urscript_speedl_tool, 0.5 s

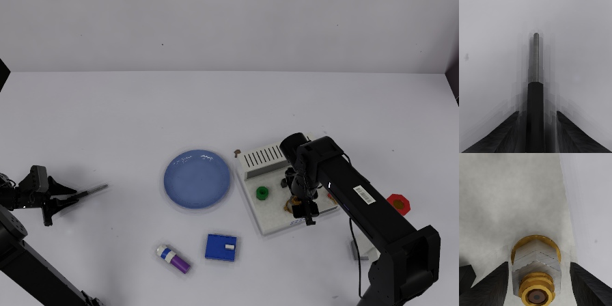R 171 799 333, 0 100 0, 9 0 -100, 49. L -451 861 378, 70 65 31, 42 -1 -91, 32. Camera 877, 0 85 52, 100 1 0

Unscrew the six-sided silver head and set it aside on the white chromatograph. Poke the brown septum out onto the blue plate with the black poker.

speedl(in_tool([0.003, 0.002, -0.001, 0.00, 0.01, 0.01]), a=5) # right
rq_move(192) # right
speedl(in_tool([0.000, 0.003, 0.002, 0.00, 0.02, -0.01]), a=5) # left
rq_move(254) # left
